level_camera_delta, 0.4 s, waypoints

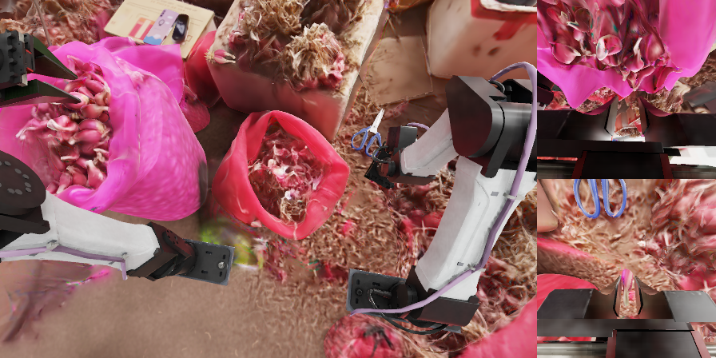R 270 760 216, 16 93 34, 86 4 -51, 24. L -379 333 267, -1 99 16, -19 -16 97, 40. Camera 871, -8 96 27, 100 8 0

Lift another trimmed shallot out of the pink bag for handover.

R502538486495501497476 L470503504498495506499
